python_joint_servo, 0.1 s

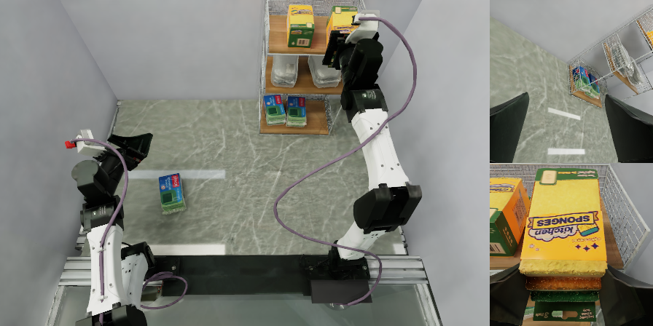R joints 4 97 105 -7 8 -1, 526 -285 461, 100 -6 3, -6 -100 1, 66. L joints 17 39 35 2 26 -47, 295 296 311, 99 -15 -2, -8 -67 73, 85. Camera -170 0 974, 51 -1 -86, 0 -100 1
right.servo_j([0.077, 1.687, 1.835, -0.125, 0.137, -0.013])
right.gripper.move(0.066)
left.servo_j([0.289, 0.686, 0.615, 0.042, 0.453, -0.815])
left.gripper.move(0.085)

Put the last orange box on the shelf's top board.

right.servo_j([0.056, 1.941, 2.150, -0.152, 0.088, -0.005])
right.gripper.move(0.051)
